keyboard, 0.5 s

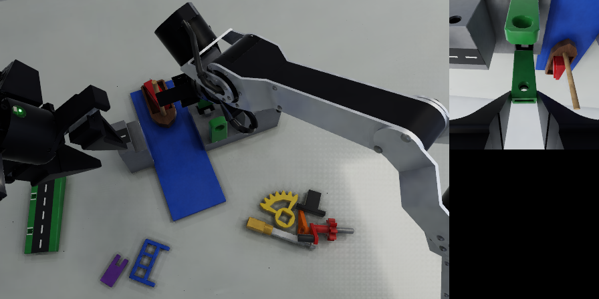R -39 505 364, -19 80 57, -93 4 -37, 32. L -147 395 178, 48 86 18, -81 51 -30, 45. Camera 636, 0 91 42, 100 0 0

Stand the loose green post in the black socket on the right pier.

R> d1 f13 s3 k1 l1 x32
